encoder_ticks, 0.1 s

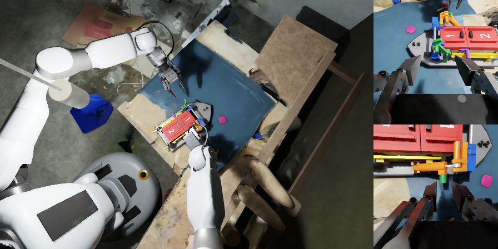R joints 39 71 -105 82 65 -23 -21, 553 -18 99, 21 27 -94, 98 -2 21, 27. L joints -18 -52 80 -41 -63 -21 71, 607 210 147, 3 -77 -64, -100 -1 -4, 59. Camera 463 -40 1087, 8 11 -99, 81 -59 0
2486,2859,851,2981,2793,1781,1810,27,1844,1455,2959,1577,1328,1809,2859,59

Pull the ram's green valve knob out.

2486,2863,847,2974,2787,1789,1805,25,1844,1454,2960,1577,1328,1809,2858,60
